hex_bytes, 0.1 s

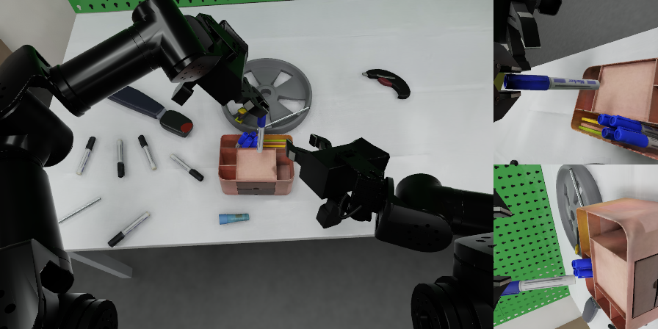R 94 636 379, -45 40 80, -89 -29 -35, 59. L 6 592 443, 66 70 -27, 6 31 95, 18. Camera 857, -4 89 46, 100 4 0

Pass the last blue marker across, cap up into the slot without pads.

7E97F580280080080072789081A72975D7D6895FEF
